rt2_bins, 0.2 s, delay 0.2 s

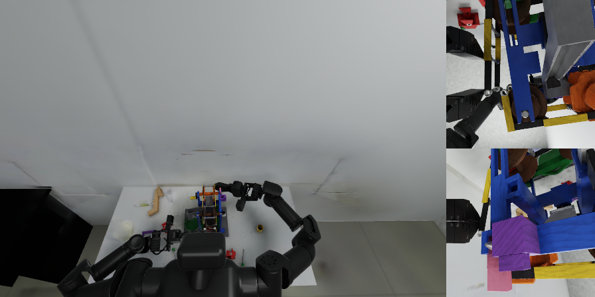R 513 -46 213, 34 88 -34, 22 28 93, 0. L 237 13 201, 5 -100 0, -16 -1 99, 52. Camera -91 -56 1232, 67 -3 -74, -2 -100 2

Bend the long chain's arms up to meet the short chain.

0 128 128 128 128 128 128 255 129 128 128 128 128 128 131
